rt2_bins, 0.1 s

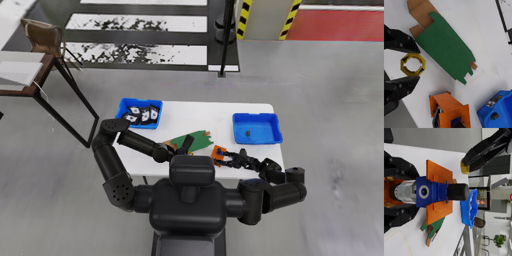R 368 -156 72, 31 89 -33, 94 -33 -1, 44. L 338 18 146, 44 -21 -87, -44 -90 0, 47. Camera -150 -28 1323, 50 3 -86, 5 -100 -1

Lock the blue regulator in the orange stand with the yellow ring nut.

0 128 128 129 128 128 128 255 129 118 135 128 128 130 246
